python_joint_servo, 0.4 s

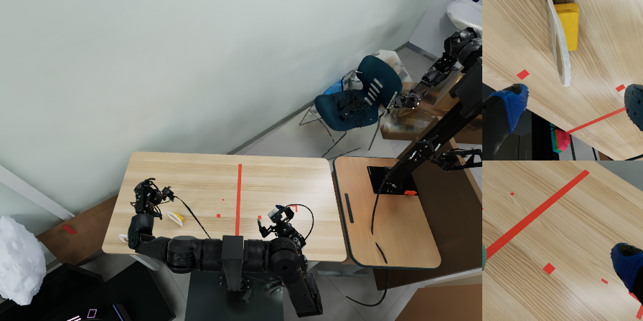R joints -37 28 12 121 14 31 -13, 244 -143 208, 76 48 -44, 60 -78 17, 95. L joints -28 -54 18 62 -70 43 89, 276 331 149, 2 -24 -97, 83 -54 15, 75. Camera -179 -13 1290, 54 0 -84, 3 -100 2
right.servo_j([-0.650, 0.494, 0.206, 2.103, 0.238, 0.547, -0.219])
right.gripper.move(0.095)
left.servo_j([-0.492, -0.945, 0.310, 1.082, -1.221, 0.752, 1.555])
left.gripper.move(0.075)

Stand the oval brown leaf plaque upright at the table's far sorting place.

left.servo_j([-0.616, -0.926, 0.433, 0.908, -1.247, 0.721, 1.555])
left.gripper.move(0.070)
